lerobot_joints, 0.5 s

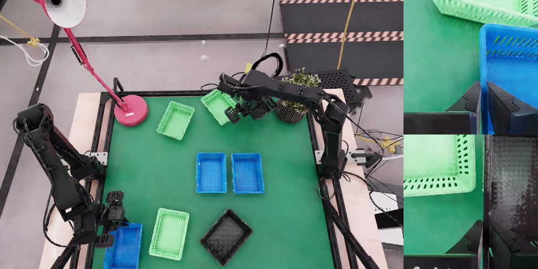R joints -30 114 96 -72 14 26, 226 -152 104, 21 -11 -97, 54 -81 21, 5. L joints -63 67 34 -32 -22 -60, -199 294 80, -19 -51 -84, -98 2 20, 5. Camera -265 2 1005, 40 3 -92, 0 -100 -3
{"right_j1.pos": -29.8, "right_j2.pos": 114.2, "right_j3.pos": 96.4, "right_j4.pos": -72.0, "right_j5.pos": 13.9, "right_j6.pos": 26.3, "right_grip.pos": 7, "left_j1.pos": -63.0, "left_j2.pos": 67.2, "left_j3.pos": 34.4, "left_j4.pos": -31.6, "left_j5.pos": -21.5, "left_j6.pos": -59.7, "left_grip.pos": 6}

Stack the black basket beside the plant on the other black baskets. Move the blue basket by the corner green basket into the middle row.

{"right_j1.pos": -29.5, "right_j2.pos": 114.4, "right_j3.pos": 98.4, "right_j4.pos": -73.9, "right_j5.pos": 13.9, "right_j6.pos": 26.6, "right_grip.pos": 0, "left_j1.pos": -63.1, "left_j2.pos": 66.7, "left_j3.pos": 35.2, "left_j4.pos": -32.8, "left_j5.pos": -21.6, "left_j6.pos": -59.8, "left_grip.pos": 0}
